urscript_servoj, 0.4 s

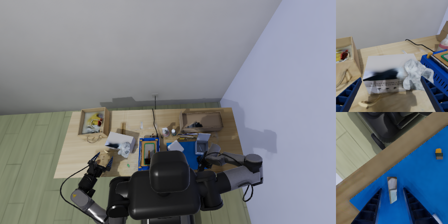R joints -30 -89 71 -125 115 -51 -1, 151 -303 18, -14 10 -99, 60 80 0, 37. L joints 29 15 54 -108 -69 -76 -13, 235 418 207, 90 -35 -27, -36 -93 1, 101. Camera 21 -26 1299, 44 -2 -90, -7 -100 -1
servoj([-0.5227, -1.5462, 1.2349, -2.1883, 2.0057, -0.8917, -0.0166]) # right
rq_move(161) # right
servoj([0.5099, 0.2540, 0.9480, -1.8932, -1.2117, -1.3287, -0.2187]) # left
rq_move(0) # left

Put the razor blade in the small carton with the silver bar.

servoj([-0.5195, -1.5366, 1.2376, -2.1780, 2.0109, -0.8894, -0.0178]) # right
rq_move(160) # right
